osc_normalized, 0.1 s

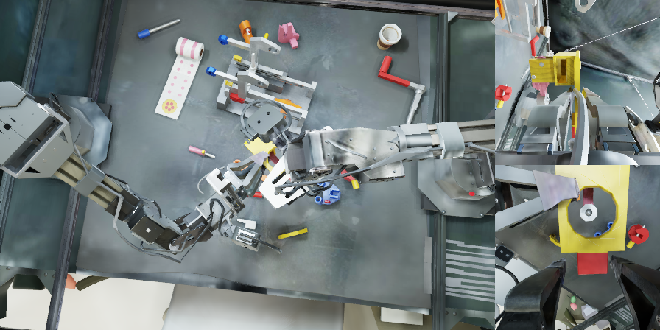R -84 -63 230, 1 -1 -100, 73 -69 1, 46. L -49 2 213, 72 -70 0, 19 19 96, 7. Camera -196 22 919, 19 1 -98, 9 -100 1

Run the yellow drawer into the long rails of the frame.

[-0.001, -0.001, -0.003, 0.000, 0.000, 0.000, -0.60, 0.000, 0.000, 0.000, 0.000, 0.000, 0.000, 1.00]
